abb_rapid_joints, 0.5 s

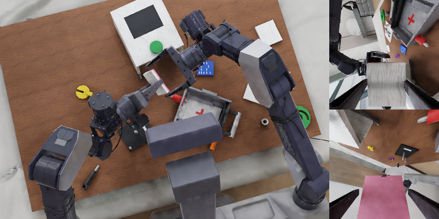R joints 23 128 -113 40 64 82, 385 -18 215, -28 93 -24, -89 -35 -30, 93. L joints -35 111 -44 -66 -25 133, 376 -1 216, 43 -87 -25, 18 36 -92, 66. Camera 136 39 1342, 15 -4 -99, -28 -96 0
T_ROB_R: MoveAbsJ [22.7,128.2,-112.8,39.8,63.9,82.3], vmax, fine, tool0;
T_ROB_R: g_MoveTo 92.8;
T_ROB_L: MoveAbsJ [-34.8,111.4,-44.5,-65.7,-24.7,133.2], vmax, fine, tool0;
T_ROB_L: g_MoveTo 65.5;

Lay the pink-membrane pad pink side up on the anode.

T_ROB_R: MoveAbsJ [22.9,128.1,-112.8,39.8,63.8,82.5], vmax, fine, tool0;
T_ROB_R: g_MoveTo 39.1;
T_ROB_L: g_MoveTo 25.2;
